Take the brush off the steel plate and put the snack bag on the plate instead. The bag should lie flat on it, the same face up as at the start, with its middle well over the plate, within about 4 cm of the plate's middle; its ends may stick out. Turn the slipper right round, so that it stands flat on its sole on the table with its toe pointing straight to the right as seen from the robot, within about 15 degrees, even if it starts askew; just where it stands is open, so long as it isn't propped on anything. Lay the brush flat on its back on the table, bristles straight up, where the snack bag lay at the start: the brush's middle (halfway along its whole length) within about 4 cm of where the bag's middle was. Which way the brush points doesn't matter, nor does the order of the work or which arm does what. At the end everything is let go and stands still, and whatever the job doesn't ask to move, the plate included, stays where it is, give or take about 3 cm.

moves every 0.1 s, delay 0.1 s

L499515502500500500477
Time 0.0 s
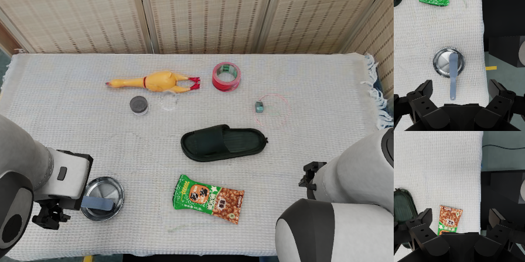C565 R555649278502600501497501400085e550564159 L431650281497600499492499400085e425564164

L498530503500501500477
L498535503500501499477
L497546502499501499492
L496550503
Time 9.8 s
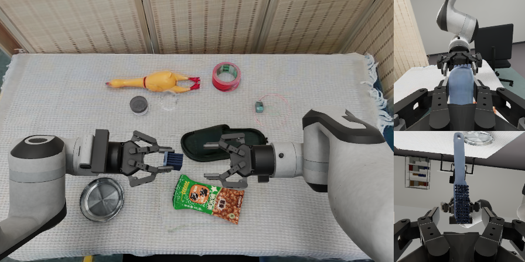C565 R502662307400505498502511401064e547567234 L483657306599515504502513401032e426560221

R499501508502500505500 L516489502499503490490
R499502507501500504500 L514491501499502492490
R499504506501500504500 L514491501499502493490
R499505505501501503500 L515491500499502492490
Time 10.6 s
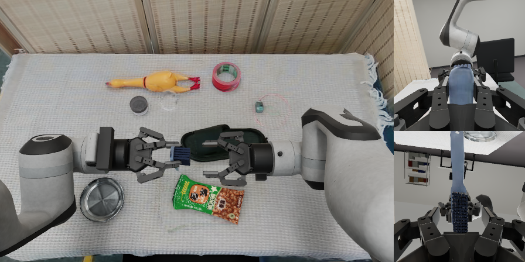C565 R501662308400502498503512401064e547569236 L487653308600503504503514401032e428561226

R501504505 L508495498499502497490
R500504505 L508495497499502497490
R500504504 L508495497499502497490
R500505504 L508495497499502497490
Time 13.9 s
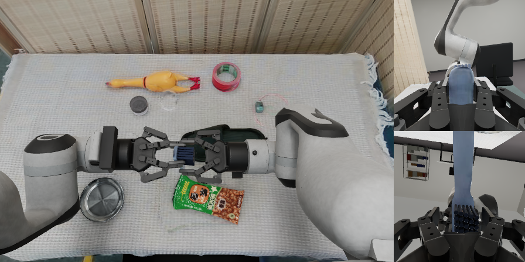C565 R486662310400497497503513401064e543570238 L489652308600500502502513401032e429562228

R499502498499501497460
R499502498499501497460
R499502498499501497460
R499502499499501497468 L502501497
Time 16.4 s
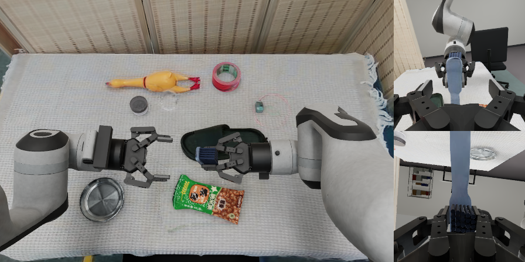C565 R504670311402518501501513401033e547567234 L484658307598518499497512401085e427561224

R536506486499497477490 L508522490504500530500
R536508485499497477490 L506523490504499529500
R535510484499496477490 L504524490504499529500
R534511483499496477490 L502524490504499529500
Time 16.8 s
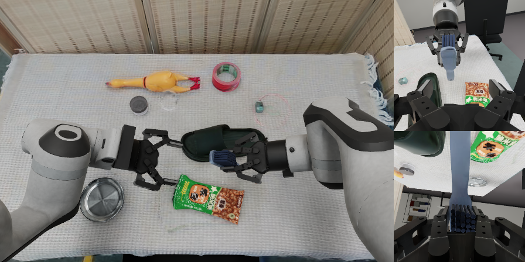C565 R516674311410544502504512401033e550563226 L489665305589546497490512401085e428558217

R534513484498496476490 L502524491504499529500
R534514484498496476490 L502524492504499529500
R534514484498496476490 L501523493504500529500
R534514484498497476490 L501523494505500528500
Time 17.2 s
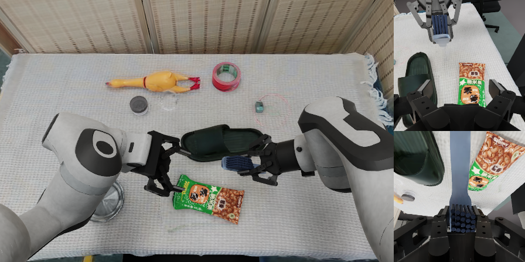C565 R528679310426567502507511401033e553561220 L492673302572570495485509401085e429558213

R535515483498497476490 L501522495505500528500
R535515483498497476490 L501523496505499528500
R534516483497497476490 L502524498505499528500
R534516484497497475490 L503525500506500527500
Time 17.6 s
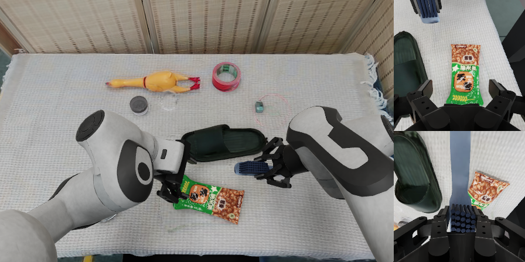C565 R541684309447584503509509401033e554559215 L494680299548588495481504402085e432558212

R534517484497497475490 L504527501506500527500
R534518485497497475490 L506529503506500526500
R534519484496497475490 L508529505505501526500
R534519484496497476490 L510532508505501521500
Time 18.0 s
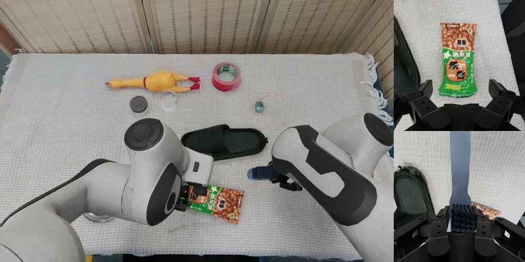C565 R552689308472596503511507401033e555559213 L495687296520598496479501402085e436558214

R533518484496498477490 L511534510504501517500
R524514486496498484490 L508528510502500511500
R518511487496498489490 L505526511502500506500
R515509488496498493490 L504523511
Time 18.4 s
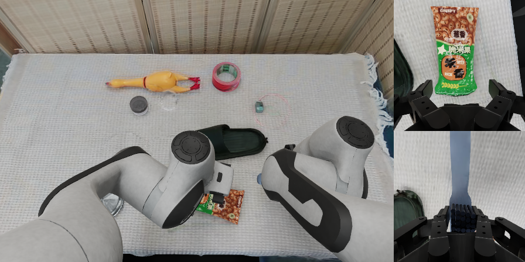C565 R560693307492600504513505401033e554559213 L497695295502600498478498403085e442561220

R515508489495498494490 L503520511
R514508488495498494490 L503518511503500500500
R514509489495499495490 L503516511503500500500
R512509489495499495490 L503512511503500499500
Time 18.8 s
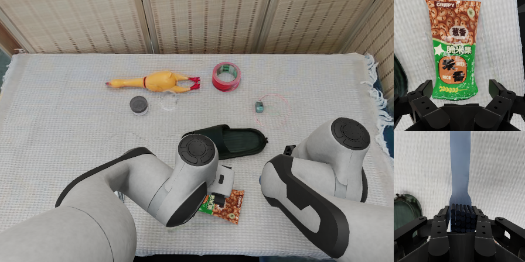C565 R561693307496600504513505401033e554559212 L497701295499600497478497403085e445563224

R511508489495499496490 L504511511504500499500
R511508489495498496490 L504510511504500499500
R510508489495498497490 L504511511504500499500
R510508489495498497490 L503511510503500499500
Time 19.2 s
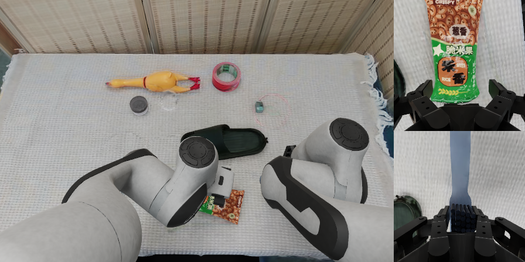C565 R562693307497600504513505401033e555559212 L497704295499600497478497403085e446564226

R510508489495499497490 L503509510503500499500
R510508489495499497490 L503506510503500499500
R510508489495499497490 L504504511503500499500
R510508489495498497490 L504502511504500499500
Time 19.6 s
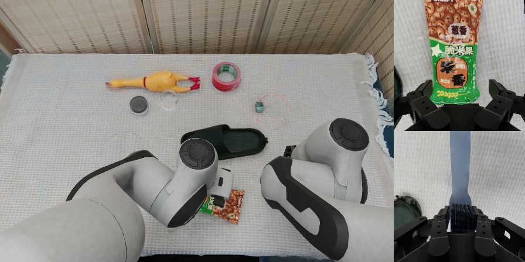C565 R562693307497600504513505401033e555559212 L497706295499600496478496403085e447564228

R510508489495498497490 L504502511504500499500
R508507490495499497490 L504502511504500499500
R507506492496499498490 L504502510503500499500
R506505493496499498490 L504502510503500499500
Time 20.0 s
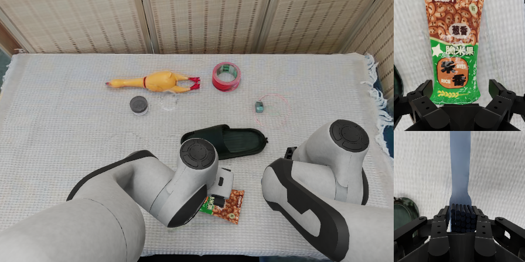C565 R563694306498600504513504401033e555559212 L497706295499600497478497403085e447565228

R506505493496499498490 L503502510503500499500
R506505493496499498490 L503502510503500499500
R506505493496499498490 L503502510503500499500
R506505493496499498490 L503502510503500499500
R506505493496499498490 L503502510503500499500
R505505494496499498490 L503502509503500499500
R504504495496500499490 L501502507
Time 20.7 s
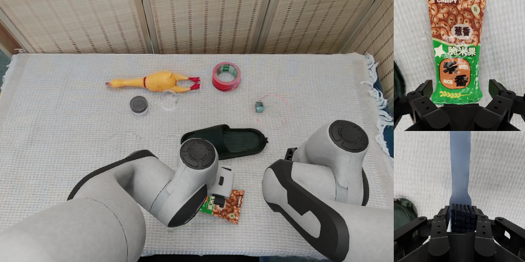C565 R564694305499600502514502401033e555559212 L498706296500600499478499403085e447565228

R502503498 L500502504
R501503499 L500501502
R501503500
R501502501
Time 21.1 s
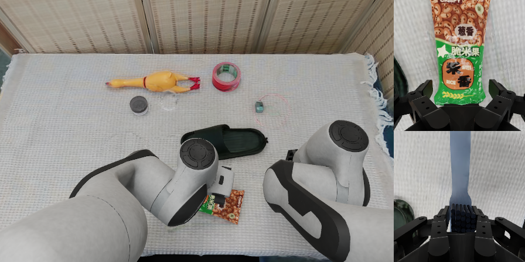C565 R564695304499600501514501401033e555559212 L498707297500600499478499402085e448565229

R501502501
R501502501
R501502501
R501502501
R502502501
R502502502
R502501503
R501500504
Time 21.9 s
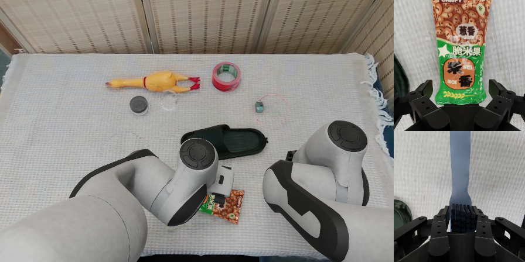C565 R564695303499600500514500401033e555559213 L498707298500600500478500402085e448565229

R501499504
R501499504
R501499503
R501499503
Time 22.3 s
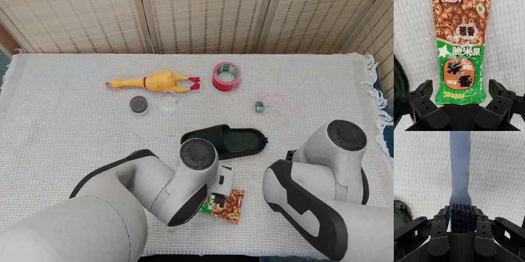C565 R564695303500600500514500401033e554559213 L498707297500600500478500402085e448565229

R501500502
R501500502
R501500502 L503506499
R501499502 L506512498500499500500
R501499502 L507519497
R501499502 L506525498
L504527499
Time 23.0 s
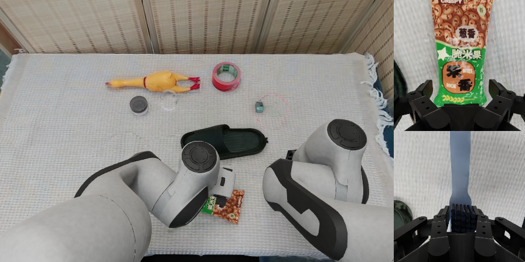C565 R564695304500600500514500401033e554559213 L499709297500600500479500402085e449566230

L503525501
L502521502
L502514503
L502510503
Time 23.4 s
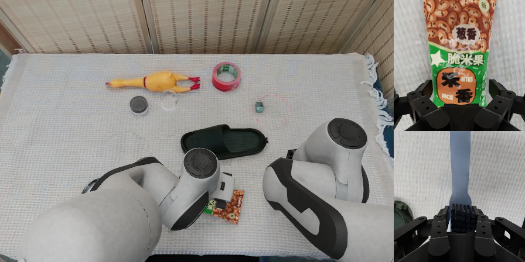C565 R564695304500600500514500401033e554559214 L499718296500600500479500402085e453570235

L502508503
L501509501
L501511501
L501512501
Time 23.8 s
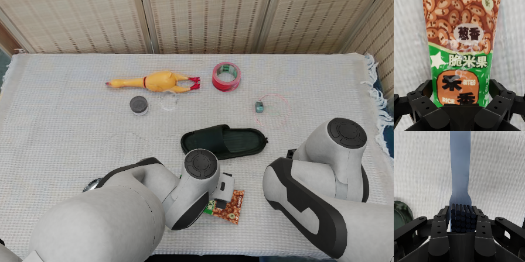C565 R564695304500600500514500401033e554559214 L500719297500600500479500402085e454571236

L501513501
L500511501
L500509501
L500508501
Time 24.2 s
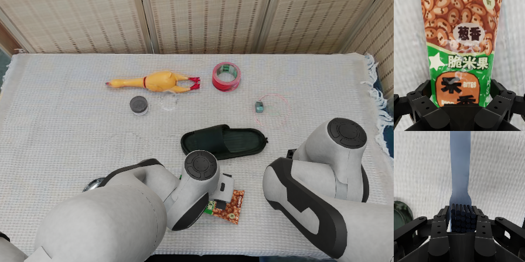C565 R564695304500600500514500401033e554559214 L500720297500600500479500402085e454571237

L500508501
L500508501
L500508501
L500508501
L500508501
L500508501
L500508501
L500508501
L500508501
L500508501
L500508501499499500483
L500508501499499500483
L500508501499499500483
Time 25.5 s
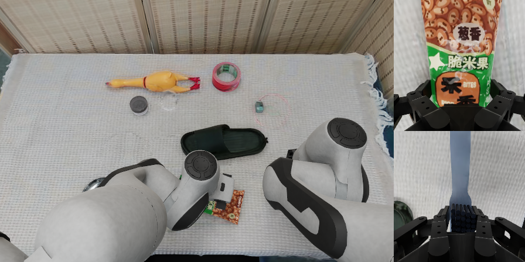C565 R564695304500600500514500401033e554559214 L500720297500600500479500402082e454571237

L498508499499499501489e503504505
L498507499499499501489
L498507499499499501489
L498507499
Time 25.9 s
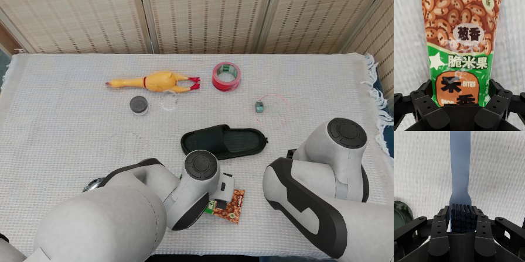C565 R564695304500600500514500401033e554559214 L500720297500600501479501402079e454571236

L498507499
L498507499
L498507499
L498503499
L499499499
L498485499
L498472499
L492458499
L486445498
L484446497
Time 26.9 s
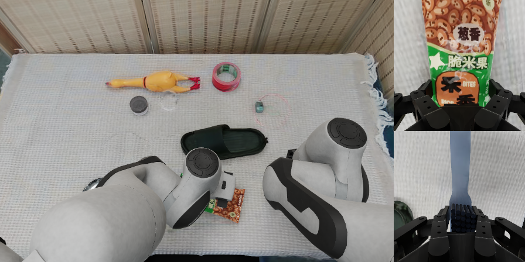C565 R564695304500600500514500401033e554559214 L500717298499600500480500402079e453570235

L472451495500498499490
R499500500 L459459491
L456468488499498499490
R495501499 L450475486498498500490
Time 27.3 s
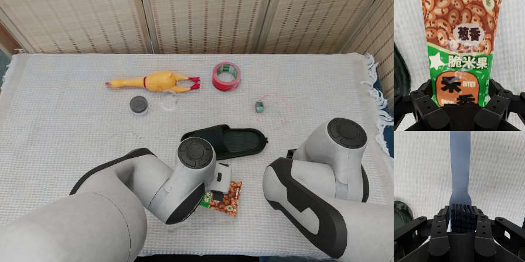C565 R564695304500600500514500401033e554559214 L495707300499600501482501402079e447565229

R492502499 L448479486498498499490
R489502498 L446481486498498499490
R490502498 L457483486
R483504497 L458483486499499498490
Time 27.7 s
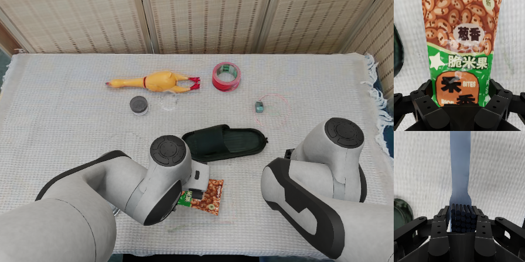C565 R563695304500600500515500401033e554559214 L481705299498600500486500401079e442562225

R477506495 L457483486500499498490
R471507494501501499490 L453483487500498498490
R475507494 L461483488
R471508494 L459483489501499497490
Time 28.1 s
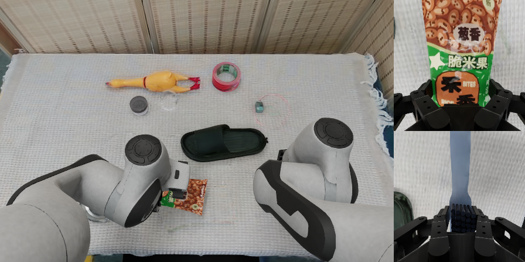C565 R557696304500600499515499401033e553559214 L469704298498600499490499401079e437561222

R469508494 L458483489501499497490
R464509494 L453484489501499497490
R470508495 L461484489
R469509495 L460485489502499498490
